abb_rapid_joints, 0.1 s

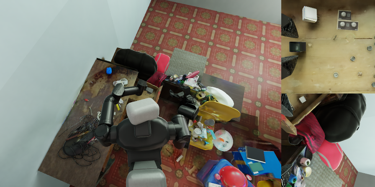R joints 19 -8 -27 -153 17 70 59, 381 -332 122, 78 23 -58, 29 -96 1, 92. L joints 108 179 65 -64 9 44 -55, 451 7 -137, 4 12 -99, -90 44 2, 36. Camera 4 3 1162, 31 -1 -95, -7 -100 -1
T_ROB_R: MoveAbsJ [18.6,-8.0,-27.0,-152.6,17.2,69.6,59.2], vmax, fine, tool0;
T_ROB_R: g_MoveTo 92.4;
T_ROB_L: MoveAbsJ [107.9,178.9,65.3,-63.9,8.6,43.9,-55.4], vmax, fine, tool0;
T_ROB_L: g_MoveTo 36.1;

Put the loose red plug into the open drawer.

T_ROB_L: MoveAbsJ [103.1,176.6,66.3,-72.6,9.7,48.7,-57.5], vmax, fine, tool0;
T_ROB_L: g_MoveTo 36.9;
